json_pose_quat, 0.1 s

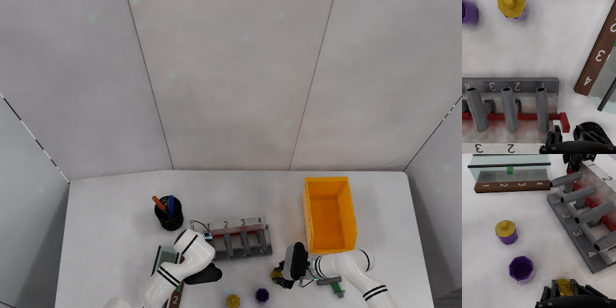R 358 -95 39, 13 48 -87, 97 -25 0, 26. L 464 146 96, 37 3 -93, -9 100 0, 24. Camera 56 58 1359, 48 -2 -88, -3 -100 0
{"right": {"position": [0.358, -0.095, 0.039], "rotation": [0.159, -0.765, -0.590, -0.205], "gripper": 0.026}, "left": {"position": [0.464, 0.146, 0.096], "rotation": [0.189, -0.045, 0.981, 0.007], "gripper": 0.024}}

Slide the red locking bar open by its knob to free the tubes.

{"right": {"position": [0.358, -0.099, 0.048], "rotation": [0.157, -0.765, -0.590, -0.205], "gripper": 0.027}, "left": {"position": [0.469, 0.147, 0.091], "rotation": [0.191, -0.045, 0.981, 0.009], "gripper": 0.023}}
